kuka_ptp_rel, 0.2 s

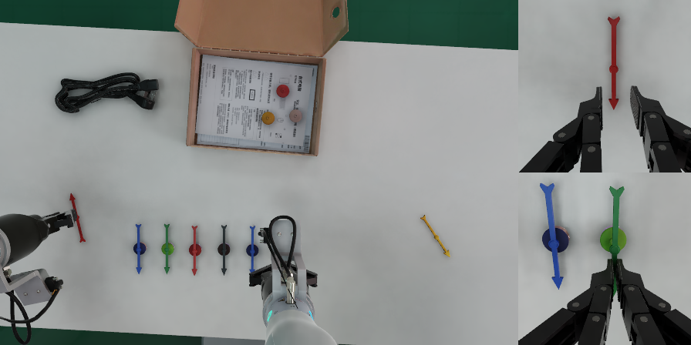R joints -61 96 66 69 -76 -69 161, 356 -1 37, -1 0 -100, 1 -100 0, 3. L joints 64 -55 -66 -34 69 78 81, 441 403 47, 0 0 -100, -22 98 0, 25. Camera 589 40 835, -7 0 -100, 2 -100 0

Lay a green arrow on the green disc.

R: PTP_REL {A1 -0.70, A2 0.14, A3 -0.34, A4 -0.40, A5 -0.42, A6 0.42, A7 -0.09}
R: GRIP(0.0)
L: GRIP(23.6)
